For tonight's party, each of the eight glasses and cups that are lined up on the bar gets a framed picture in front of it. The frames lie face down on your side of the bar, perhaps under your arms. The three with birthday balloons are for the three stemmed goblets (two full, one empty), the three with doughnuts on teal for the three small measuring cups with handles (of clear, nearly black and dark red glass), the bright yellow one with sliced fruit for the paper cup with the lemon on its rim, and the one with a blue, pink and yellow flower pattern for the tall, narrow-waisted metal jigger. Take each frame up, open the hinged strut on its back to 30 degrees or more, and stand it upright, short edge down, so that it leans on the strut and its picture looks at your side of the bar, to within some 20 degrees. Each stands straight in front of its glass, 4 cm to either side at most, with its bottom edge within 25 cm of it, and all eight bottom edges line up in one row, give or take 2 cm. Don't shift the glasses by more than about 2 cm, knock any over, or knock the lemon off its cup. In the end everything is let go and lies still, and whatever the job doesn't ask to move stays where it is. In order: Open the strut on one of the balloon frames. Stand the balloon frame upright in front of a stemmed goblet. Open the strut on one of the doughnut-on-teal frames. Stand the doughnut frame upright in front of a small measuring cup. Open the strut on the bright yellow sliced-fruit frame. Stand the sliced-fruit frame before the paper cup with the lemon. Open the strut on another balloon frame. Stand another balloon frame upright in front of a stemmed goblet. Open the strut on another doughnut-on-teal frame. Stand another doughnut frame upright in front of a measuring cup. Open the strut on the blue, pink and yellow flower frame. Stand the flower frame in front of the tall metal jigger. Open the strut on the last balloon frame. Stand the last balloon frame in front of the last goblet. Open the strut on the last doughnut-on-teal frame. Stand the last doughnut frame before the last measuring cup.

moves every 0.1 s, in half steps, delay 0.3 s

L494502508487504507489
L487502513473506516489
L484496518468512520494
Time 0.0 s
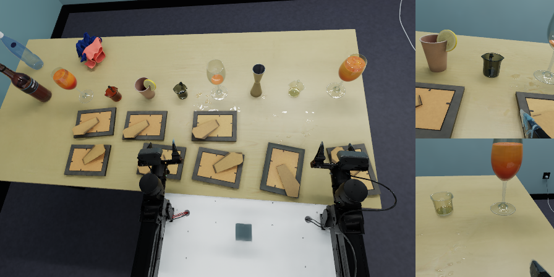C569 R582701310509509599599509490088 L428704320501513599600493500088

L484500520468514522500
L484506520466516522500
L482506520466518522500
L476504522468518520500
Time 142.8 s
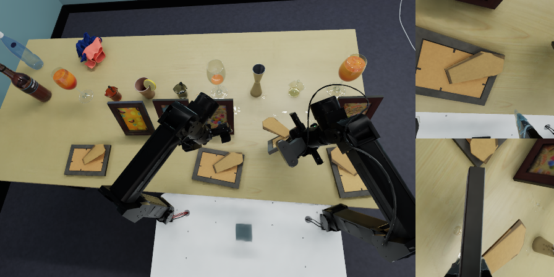C569 R540685307451586515458461582013 L479685309522597505597478511078

R536482496473530527490 L507530496506542507500
R535480500471530527490 L508530498506542509500
R533480503471528527490 L508530498508542508500
R526486515471522525490 L507530496508542506500
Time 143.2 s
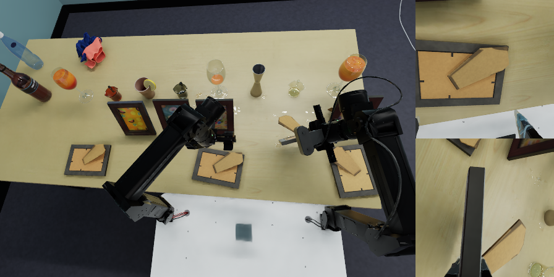C569 R550682309447583517478467592013 L481689308519598502597481488078

R520490524471516525490 L507528496506540507500
R505502538474508520490 L507528496506540507500
R491510543477502516490 L507530496506542507500
R486514544480500513490 L507528496506542507500
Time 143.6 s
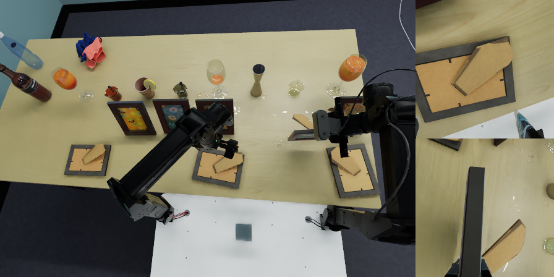C569 R560680314441579517502480598013 L483696306515599501591486460078

R485514542480500513490 L507528496506540507500
R487520534480500513490 L505528495506540507500
R486522522480500513490 L505526497504536507500
R485514507484500512490 L504518499503526505500
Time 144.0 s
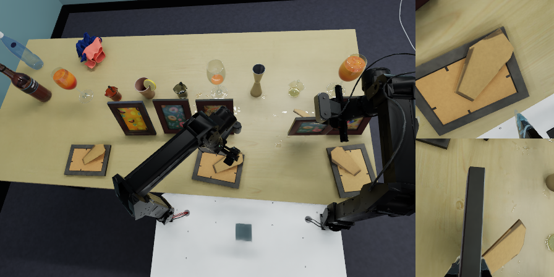C569 R563683325439579510505491599013 L484701305512599500578491438078

R486510503486500511490 L503516497503524503500
R486510501486500511490 L502516498503524503500
R485512499486502509490 L502516498503522505500
R485508495488502509490 L502512500503518503500
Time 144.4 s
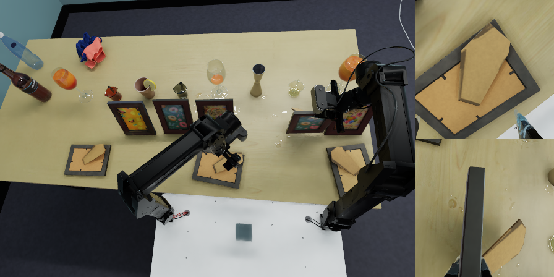C569 R563688331438579505505497600013 L485705304508600499565494424078

R486506493492500510490 L502512498503518503500
R488510491492500510490 L502514498503518503500
R487512489492500510490 L502514498503518503500
R488512491492500510490 L502514498503520503500
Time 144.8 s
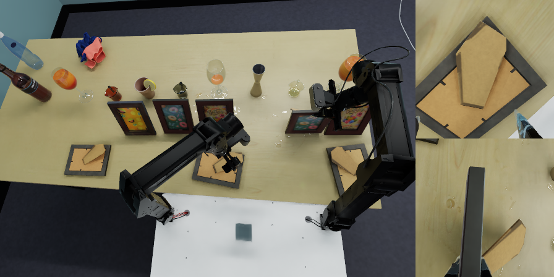C569 R563690333438579503505500600013 L486708304507600500555496417078

R490508490492500508490 L502510498501514504500
R491506488491500506490 L500506500501508504500
R493504487491500504490
R493504487491500504490
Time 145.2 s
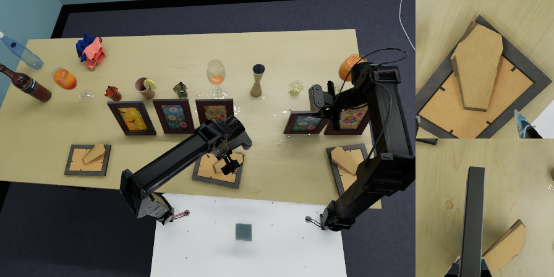C569 R562692333437577503506500600013 L486710303505600501546498411078

R493504487493498504490
R493504487493498504490
R493504489493500504490
R494504491492500502490
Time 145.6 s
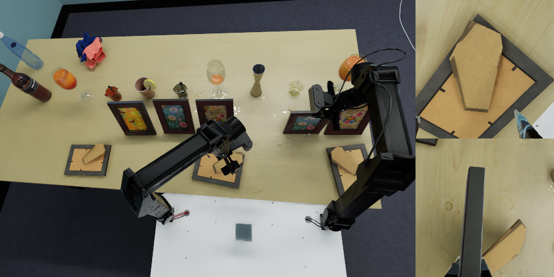C569 R562692333436577503506500600013 L486711303504600501544499410078

R496502493494500501490
R499502494
R501502496
hold
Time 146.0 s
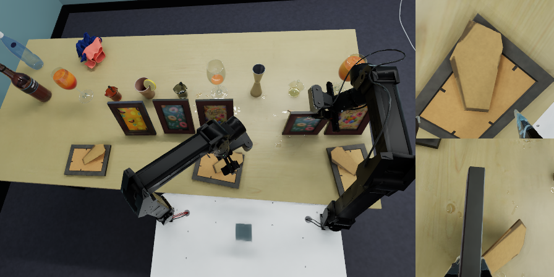C569 R561693333435576502505502600013 L486711303504600501544499410078

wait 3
R502500498498500500540 L502524502
R502498498498500500540 L502550502500500498500
R500494516502500502530 L505562503
R500490535506500501510 L508556506
R499490541506500501500 L508548508503498495500
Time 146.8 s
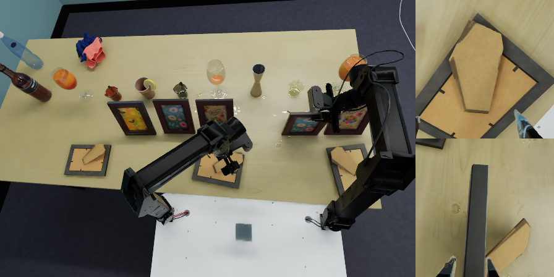C569 R561693331435576499505505600032 L486713303504600501544499410078

R499490539507500503500 L505544505
R501490539507502503500 L505536505
R501488539507502503500 L505532503
R498472537513500503500 L502526502
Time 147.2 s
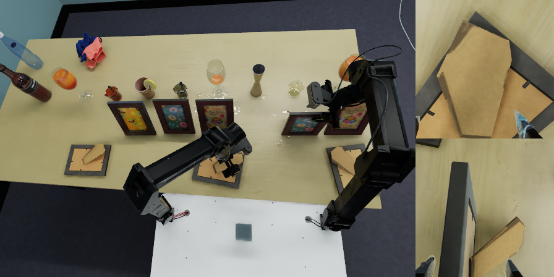C569 R562693335436577498505506600051 L486724304504600501544499410078

R497460531517500504500 L502522502
R496450526522500505500 L502514502
R495450522522500507500 L502508502
R494452520522500507500 L500506500
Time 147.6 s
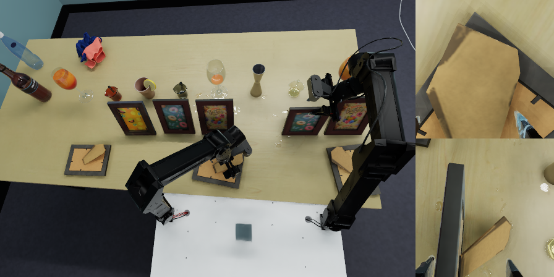C569 R562691341436577500505504600051 L487730304505600501544499410078

R495462515518500506500 L500506500
R497464513518500506500
R497466513516500507500
R495464515518500506500
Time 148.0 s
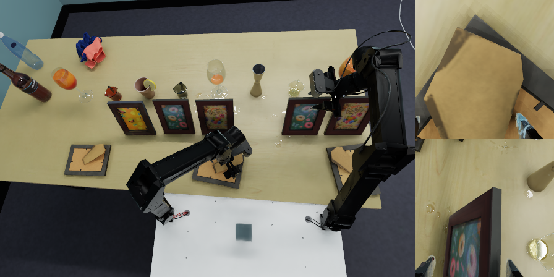C569 R562686343436576506505496600051 L487731304505600502544499410078

R495464513518500506500
R495466513518500506500
R495464515518500506500
R498466517518498506500
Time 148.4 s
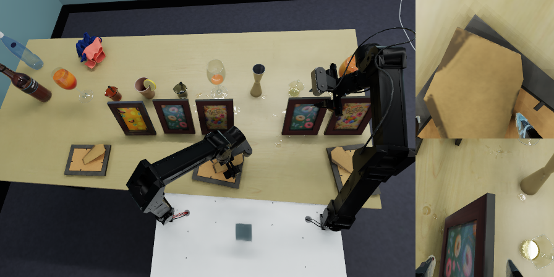C569 R562683344435575509505493600051 L487731304505600502544499410078

R497472513515498505500
R496480509512500506500
R496484509509500504500
R496484511509500504500
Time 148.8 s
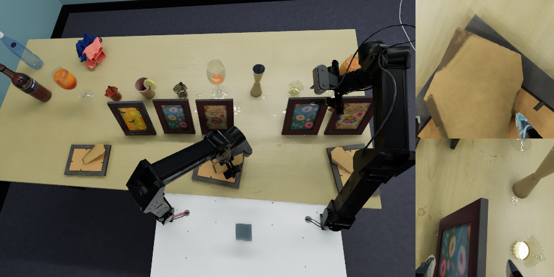C569 R562679344434574512505488599051 L487731304505600502544499410078

R496482511512500506500
R498484511509500504500
R498488509507500505500
R499492504
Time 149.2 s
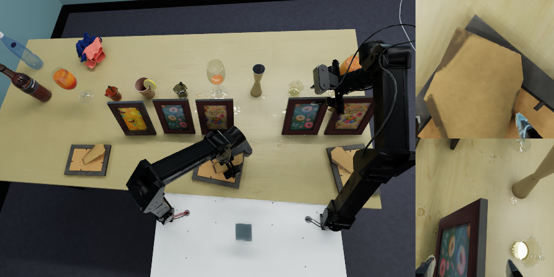C569 R562679345434574513505487599051 L487731304505600502544499410078

R498496502
hold
hold
hold
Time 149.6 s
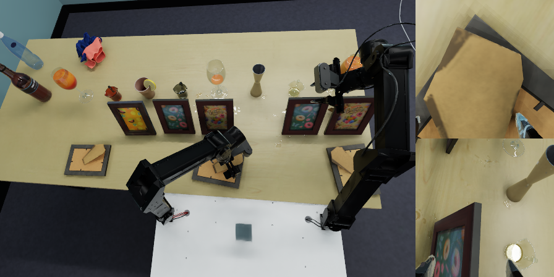C569 R562677345433572515506485599051 L487731304505600502544499410078

hold
R500500500502500500535 L500502500500500498460
R500500500502500500535 L500502500500500498460
R500500502500500500520 L498504498498500500460
L495498497498498502460
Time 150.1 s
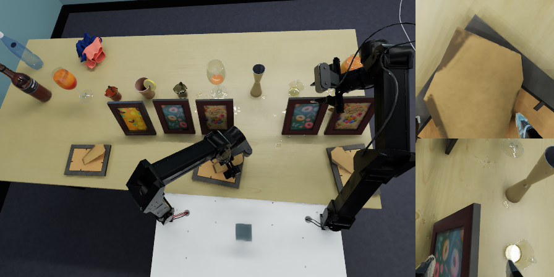C569 R562677346432572515506484599051 L487731304505600502544499410078

L495496497500498502460
L495498497498500502460
L495498497
L495498497
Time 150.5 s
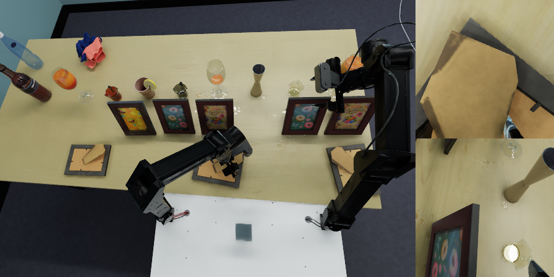C569 R562677346433572516506483598085 L488731304507600502544499410055

L495498497
R478498483507494494500 L495498497
R453496466516488490500 L495498497
R442492460524486486500 L498474498
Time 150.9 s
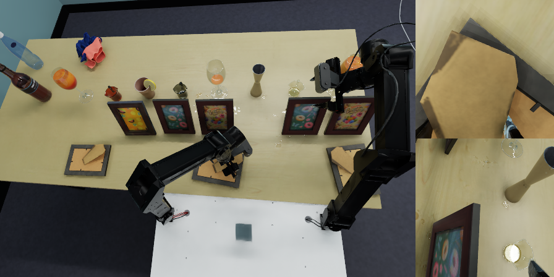C569 R562677346432572516506484599085 L488731304506600502544499410055

R444492463524488486500 L500450498
R451496466523488484500 L499440504501494496490
R449498465523488484500 L495440505501488494490
R449498465526490486500 L484448510494476491490
